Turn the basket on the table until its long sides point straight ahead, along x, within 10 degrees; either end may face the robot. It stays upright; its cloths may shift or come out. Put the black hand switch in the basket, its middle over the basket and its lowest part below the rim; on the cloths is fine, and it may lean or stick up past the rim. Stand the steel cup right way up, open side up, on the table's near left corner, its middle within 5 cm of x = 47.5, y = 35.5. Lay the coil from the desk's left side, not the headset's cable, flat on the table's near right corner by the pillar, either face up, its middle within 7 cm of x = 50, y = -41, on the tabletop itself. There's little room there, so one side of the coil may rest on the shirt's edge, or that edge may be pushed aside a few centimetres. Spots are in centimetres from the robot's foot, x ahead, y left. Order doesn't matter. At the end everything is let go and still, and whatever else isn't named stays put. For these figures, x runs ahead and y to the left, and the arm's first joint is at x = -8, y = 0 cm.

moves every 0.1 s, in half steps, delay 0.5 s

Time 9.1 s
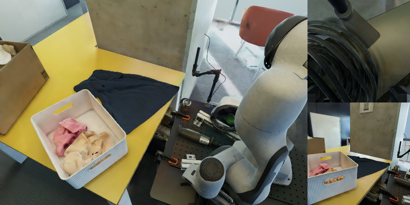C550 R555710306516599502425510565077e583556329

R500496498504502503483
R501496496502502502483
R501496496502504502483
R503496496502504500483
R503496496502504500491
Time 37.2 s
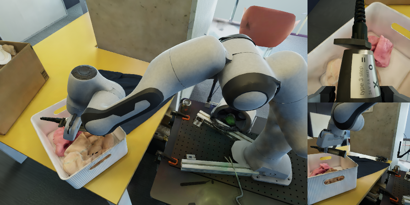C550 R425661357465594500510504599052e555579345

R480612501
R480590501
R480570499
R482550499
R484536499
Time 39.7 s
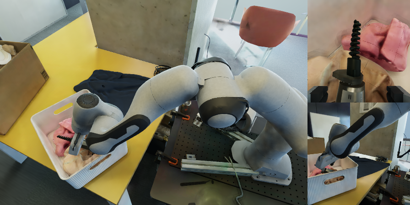C550 R420677357462592502511502599070e549589344

R648526548501570494489
R635530541501564496500
R614528532500554498494
R599522527500546498500
R582518520500536498500
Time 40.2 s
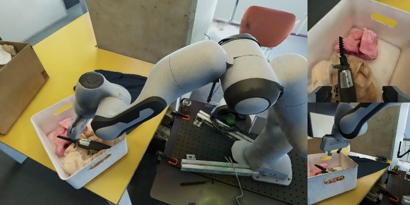C550 R435662365467593513541502591047e559574341

R569516514500528498500
R552514505498516500500
R541514499498508498500
R533512496
R529512495
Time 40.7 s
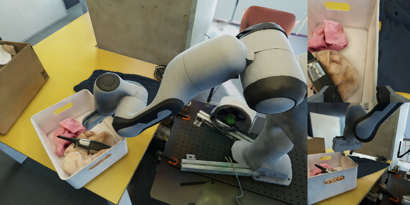C550 R451665373475594524570500571045e566567337

R529512495
R529512495
R527510497
R521506497
R519506497
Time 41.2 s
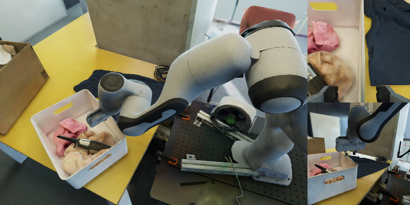C550 R454665374477594525575501567045e567566336

R517506497
R519506497
R519506497
R519506497
R517508497
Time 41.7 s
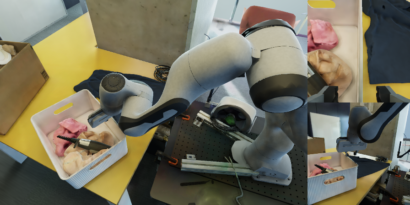C550 R456666374478594525575500566045e568565336

R517508497
R514506498
R513504498
R510504500
R510504500
R508504499
R508504499
R509504497
R509504497
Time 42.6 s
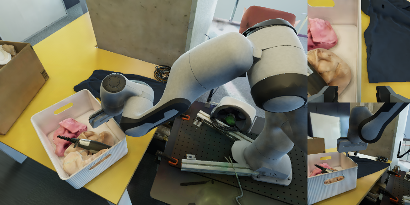C550 R457666374478594525575500566045e568565336

R509504497
R508504499
R508504499
R508504499
R508502499
R506502499
R506502499
R506502499
R506502499
R506502499
R504502499
R504502499
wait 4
R497518504
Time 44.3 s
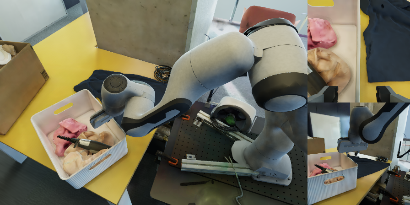C550 R458667373478594525575500566045e569564336

R493536507
R488560510500502500495
R482582513500502500495
R475586514
R473582514
R474558512
R472536507
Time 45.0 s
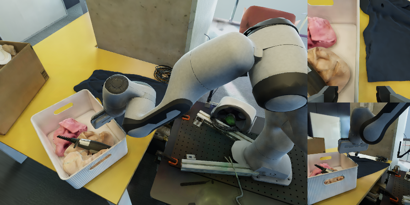C550 R459669374478594525575500566040e567566336

R471516505
R471508503
R473506503
R475504504
R477506504496504501491
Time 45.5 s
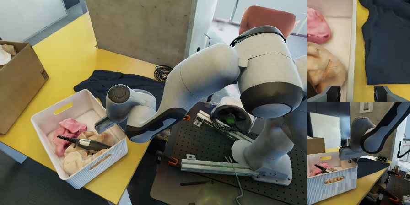C550 R459679375478594527575498566040e564569336

R479508503496504501491
R481510503496504501483
R481510503496502499484
R481510503496502499491
R483512505496502499493
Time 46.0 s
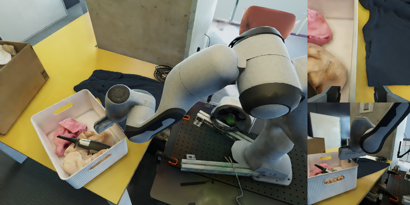C550 R458678375477594527575499566034e563569336

R483512505496502499491
R483512505496502499492
R483512505496502499495
R483512505496502499495
R474512510496498499495
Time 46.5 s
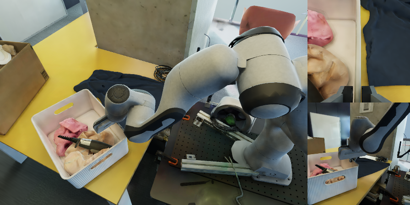C550 R457678375477594527575499566008e563569336

R465510514498492498492
R449510524500486498492
R440510530500482498492
R429510536500476498492
R422510539500474500492
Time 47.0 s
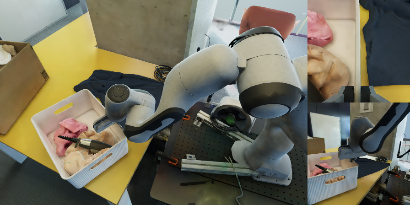C550 R457678375477594526576501565008e562570337

R420510539500472500492
R418510539500472500492
R418510539502472498492
R416510538502472498492
R416510538502472500492
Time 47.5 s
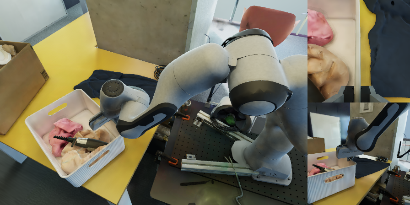C550 R449678380475594523569501573008e559574341

R415510536500472500492
R417510536500472500492
R423510533500474500492
R434510527502478500492
R443510523502480502492
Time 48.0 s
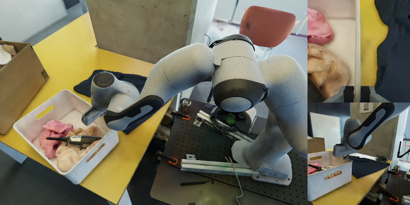C550 R436678388472594518555500583008e553583349

R450508518502482500492
R457508515500484500492
R461508514500486500492
R466508510500488502492
R468508511500488502492
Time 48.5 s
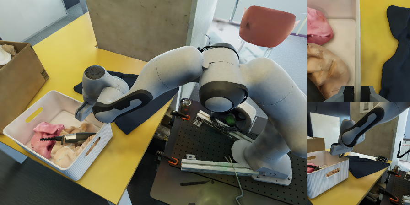C550 R427678393470594515545500589008e549591355

R470508509502488500492
R470508509502488500492
R474508508502490500492
R479508504500492500492
R486508502500494500492
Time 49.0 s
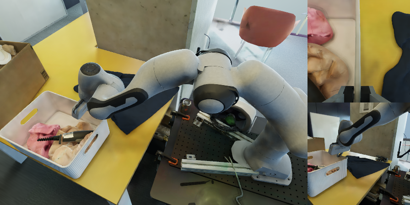C550 R422678396469594513540501592008e547597358

R488508500
R490508500
R490508498
R492508499
R492508499
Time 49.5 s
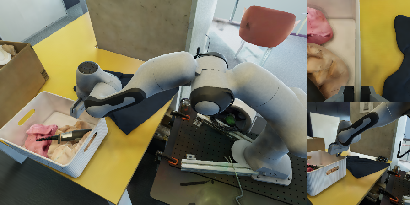C550 R419678397469594512537500593008e545601359

R492508499
R492508499
R492508499
R492508499
R492508499
R494508499
R496508497
R498508498
R499508496
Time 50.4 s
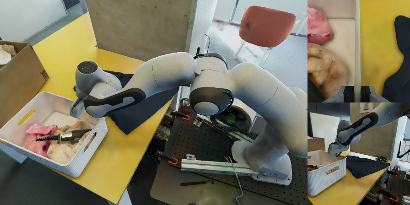C550 R419678397469594512536500593008e545601360

R501508496
R501508496
R501508496
R501508496
R501508496
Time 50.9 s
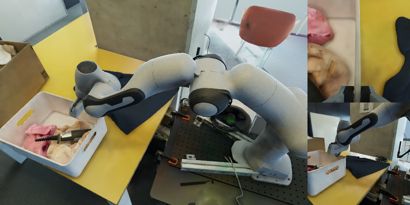C550 R418678397468594512536500593008e545603360

R501508496
R501508496500498500537
R501508496500500500537
R501506496500500500532
R498496500502500502510
R495484503
R495478503
R495478503
R497478504
R498480502
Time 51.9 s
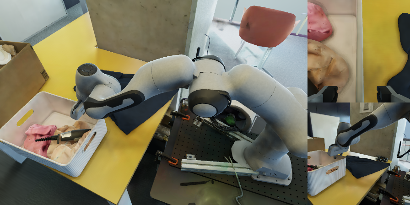C550 R419682397470595511535500594045e544604360

R504460501
R513440498
R544408502501496496500
R578382505502490490500
R634396523500480474508
R678418539501472462508
R708452552500466453510
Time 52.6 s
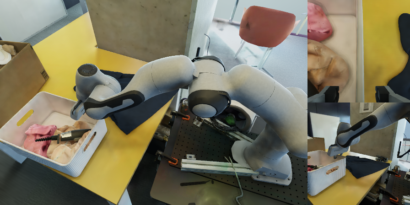C550 R418681397469594511535500594043e545602360

R722476556501462449505
R724492557503460448509
R722496554505458448506
R718494552505458450509
R716492551505458450505
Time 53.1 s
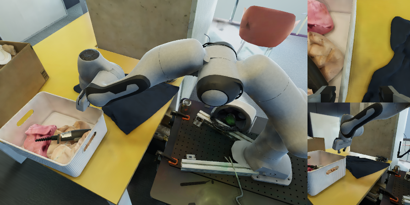C550 R436668405483598507520496598054e553587362

R716490551505460448509
R718488552507460448506
R720492544509462449508
R721496534509464447500
R722502508509468445506
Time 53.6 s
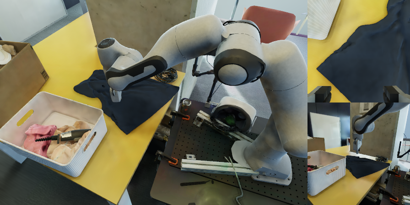C550 R471672418513599507491495599066e563574366

R721508487511472445500
R709520453515482448500
R697528428518488452500
R670538430519494463500
R646544444519496473500
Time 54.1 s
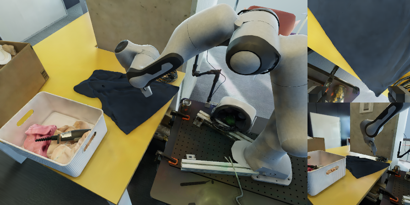C550 R505676427544589516467499594075e570567366

R615538471517498487500
R588532493513498494500
R564520505510500500500
R550514506510500502500
R536504504510500502500
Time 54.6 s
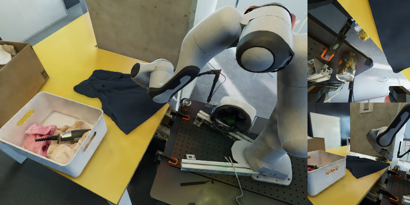C550 R533687419565573524461505592076e573564364

R530500501510500502500
R527496498510500502500
R525494498510498502500
R527492498510498502500
R527492498510500502500
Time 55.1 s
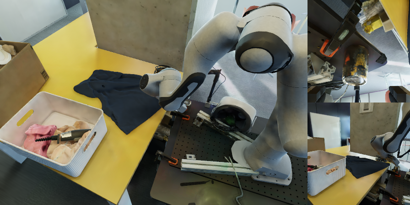C550 R540692419566571525461504592076e573564363

R527492498508500501500
R527492498508500501500
R527492498508500501500
R527492498508500501500
R527492498508500501500
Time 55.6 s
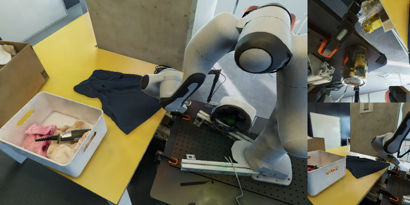C550 R540692419566571525461504592076e573565363

R527492498508500501500
R525492496508500501500
R519490493
R512488492
R506486491
R501486492
R501488492
R503490494
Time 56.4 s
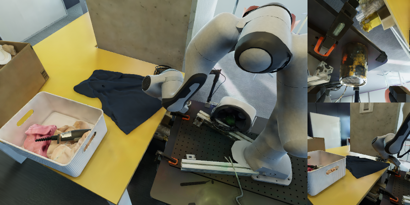C550 R543693420566570527461501592076e573564363

R503492496
R503494496
R503494496
R503494496
R503494496
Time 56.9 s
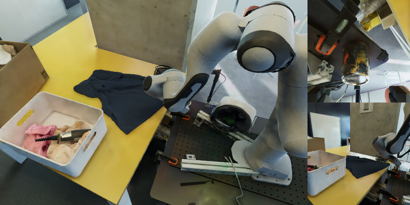C550 R543692419565571527461500592076e574563363

R503494496
R500494498
R500496500
hold
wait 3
R506512501
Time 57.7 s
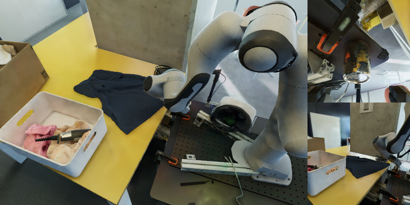C550 R543691419565571528461500592076e574563362

R512522502
R521536506
R525544508
R523546510
R518546511
R514542513
R512538514
R510536514
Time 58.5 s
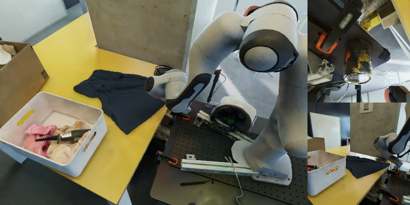C550 R545693419564571528460500592076e574563363

R508532514
R508532514
R508532514
R508528512
R504526511
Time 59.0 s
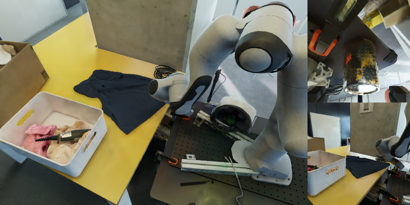C550 R549698419565571528460500592076e573564364

R502522511
R500520510
R500518510
R500518510
R499516508
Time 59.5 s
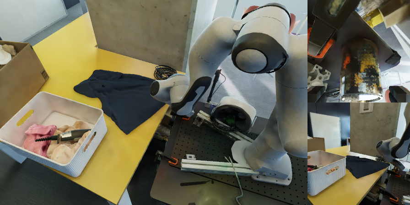C550 R550700420565571528460500592076e572565365

R497514508
R495512507
R495512507
R495512507
R495510507
R493508507
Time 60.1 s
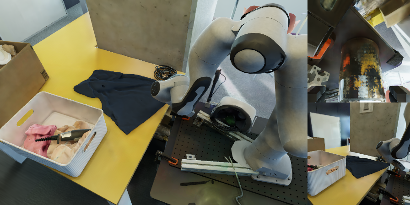C550 R551701420565571528461500592076e572566365

R493506505
R492504501
R492502501
R492500501
R494500501
R494500501
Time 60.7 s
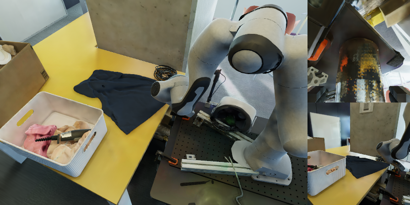C550 R551702421565571528461500592076e571567366

R494500499
R494500499
R494500499
R494500501
R494500501
R496500501
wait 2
R496500499500500500495
R496500499500500500495
R498500500500500500491
R498500500500500498491
R498500502500500498491
R498500502500500498491
R498500502500500498491
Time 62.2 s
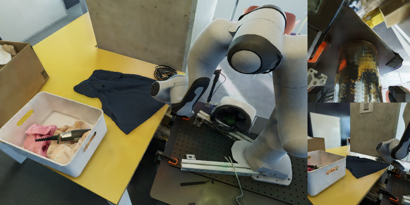C550 R550702421565571528461500592066e571567366

R498498500500500500491
R500498500500500500495
R500498500500500500495
R498484500500500500495
R496470499500500500506
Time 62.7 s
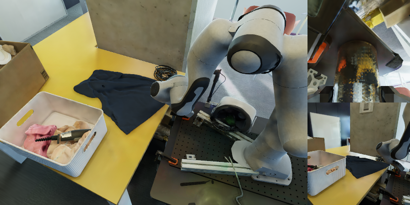C550 R550702421565571528461500592053e570567366

R494442497
R493414495
R476384484490494509500
R462362473479488517500
R445386456462480532500
R437416441450476544500
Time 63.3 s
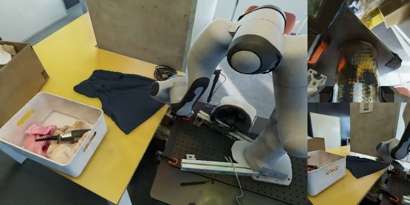C550 R550701422565570528461499592053e573565365

R436456434443472551500
R439486433440468555500
R438500435440468555500
R436504436440466557500
R431502439442466557500
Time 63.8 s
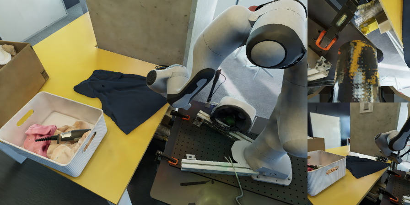C550 R539685420554580525454504588053e580559363

R429500441443466557500
R426500445445466558500
R424504446445466558500
R417508451447466558500
R410510456447466558500
